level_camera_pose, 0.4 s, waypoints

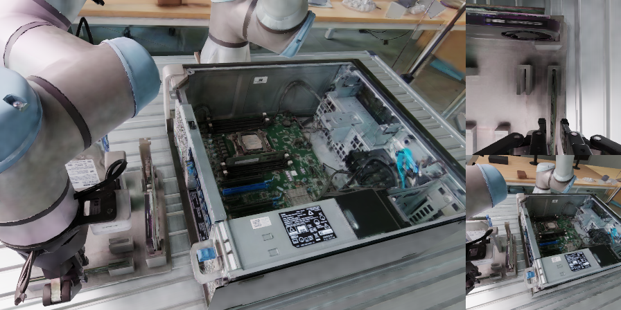R -158 458 144, 1 100 0, 25 0 -97, 18. Camera 496, 12 75 65, 99 -15 0
R461615286501600500525500403018

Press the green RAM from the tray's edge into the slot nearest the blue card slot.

R461614286500600500525499403000
